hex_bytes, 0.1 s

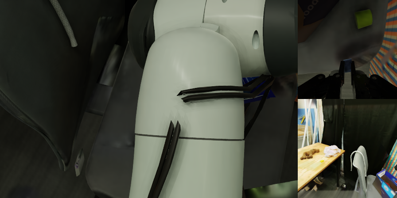R 293 1103 576, -7 100 0, 39 3 92, 13. Camera 810, -1 91 41, 100 1 0

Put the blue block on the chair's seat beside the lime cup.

7FC7F883E7FF808808FEF
